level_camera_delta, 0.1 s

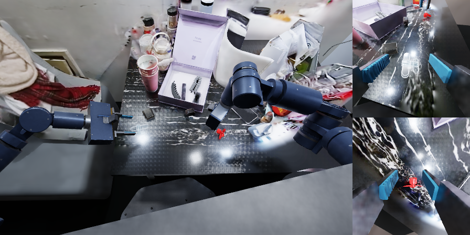R 175 642 325, -6 100 0, 61 4 79, 43. L -181 635 310, 79 57 21, 25 0 -97, 74. Base. Head -12 62. Camera 705, 1 88 48, 100 -2 0

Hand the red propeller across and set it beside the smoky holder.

R523512489501487494499 L500500500500500500501 B500500500 E500499
